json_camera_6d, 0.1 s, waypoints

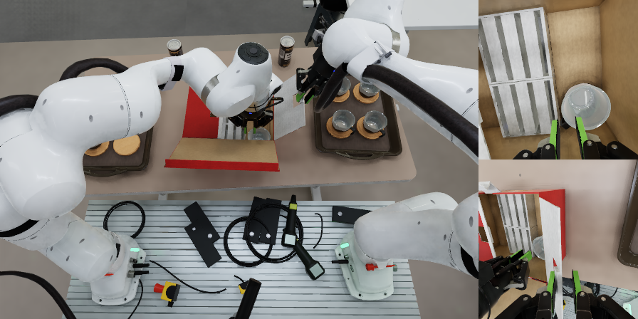R 190 -183 895, -34 48 81, 94 17 29, 25. L 35 -98 970, 2 42 91, 100 3 -3, 24. Camera 959, -1 -42 -91
{"right": {"position": [0.190, -0.183, 0.895], "rotation": [0.003, -0.861, 0.509, 0.942, 0.173, 0.288], "gripper": 0.025}, "left": {"position": [0.035, -0.098, 0.970], "rotation": [0.037, -0.909, 0.415, 0.999, 0.026, -0.032], "gripper": 0.024}}

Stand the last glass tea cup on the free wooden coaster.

{"right": {"position": [0.190, -0.183, 0.895], "rotation": [0.003, -0.860, 0.511, 0.945, 0.170, 0.280], "gripper": 0.024}, "left": {"position": [0.035, -0.095, 0.980], "rotation": [0.036, -0.911, 0.410, 0.999, 0.027, -0.029], "gripper": 0.024}}
